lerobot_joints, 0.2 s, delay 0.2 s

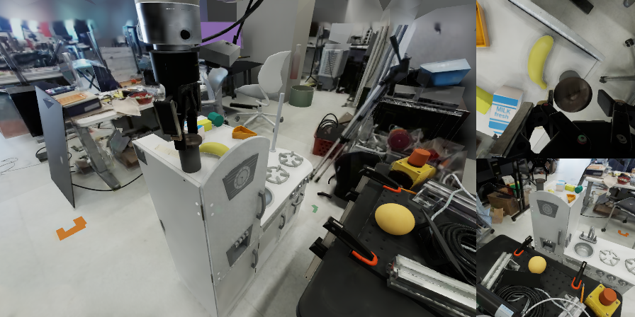R joints 13 36 13 -90 -10 125 -7, 638 291 178, 0 0 -100, -61 79 0, 69. Camera 313 466 373, 58 -58 -57, -70 -71 1
{"j1.pos": 13.5, "j2.pos": 36.2, "j3.pos": 13.4, "j4.pos": -90.1, "j5.pos": -9.7, "j6.pos": 125.1, "j7.pos": -7.4, "grip.pos": 77}

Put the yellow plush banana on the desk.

{"j1.pos": 8.6, "j2.pos": 30.4, "j3.pos": 14.4, "j4.pos": -97.0, "j5.pos": -7.9, "j6.pos": 130.1, "j7.pos": -11.7, "grip.pos": 52}
